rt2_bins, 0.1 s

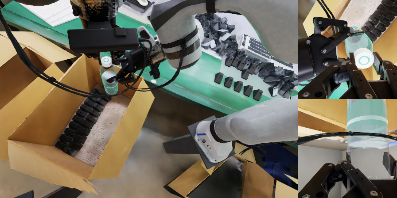R 360 -33 273, 7 86 -50, -100 8 -1, 56. L 358 -35 355, 0 0 -100, 13 99 0, 34. Camera 75 -1 715, 29 -29 -91, -36 -91 18

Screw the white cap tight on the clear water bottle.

0 128 128 128 128 128 128 207 128 128 127 128 128 90 255
